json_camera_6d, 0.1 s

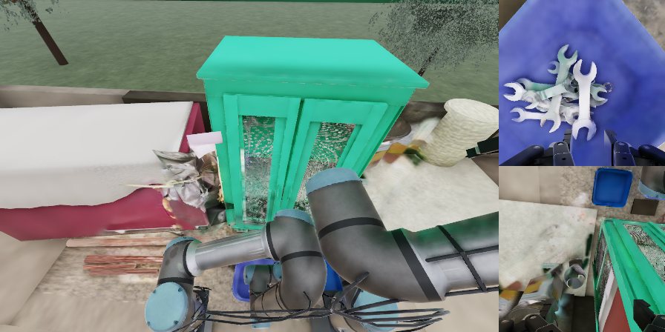R 592 -30 481, 1 24 97, -100 2 1, 88. L 85 666 1043, -18 70 69, 66 60 -44, 40. Camera 1327, 0 -68 -73
{"right": {"position": [0.592, -0.030, 0.481], "rotation": [0.015, 0.970, -0.243, -1.000, 0.017, 0.006], "gripper": 0.088}, "left": {"position": [0.085, 0.666, 1.043], "rotation": [0.726, -0.383, 0.571, 0.664, 0.605, -0.439], "gripper": 0.040}}

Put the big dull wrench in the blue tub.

{"right": {"position": [0.592, -0.030, 0.481], "rotation": [0.015, 0.970, -0.243, -1.000, 0.017, 0.006], "gripper": 0.088}, "left": {"position": [0.087, 0.679, 1.062], "rotation": [0.703, -0.354, 0.617, 0.667, 0.629, -0.399], "gripper": 0.039}}
